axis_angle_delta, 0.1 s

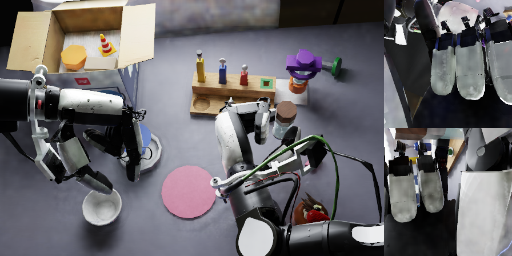R 468 -110 99, 46 -54 -71, -76 -65 0, 27, tips 40 97 67, 43 45 73, 22 73 5, 37 71 -9, 48 71 -25. L 343 140 170, -83 -55 1, 54 -82 -21, 23, tips 45 -96 69, 44 -46 72, 22 -72 11, 34 -72 -3, 47 -70 -18. Camera 136 -7 712, 47 7 -88, 1 -100 -8

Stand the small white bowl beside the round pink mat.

right position: 0.2 -2.6 1.5; rotation: 0.75 0.16 0.64 0.6; gripper: 1.8; thumb: 0.0 0.0 0.0; index: 0.0 0.0 0.0; little: 0.0 0.0 0.0
left position: -0.2 1.0 -1.1; rotation: 0.07 -1.00 0.00 4.9; gripper: 2.2; thumb: 0.0 0.1 0.0; index: 0.0 0.0 0.0
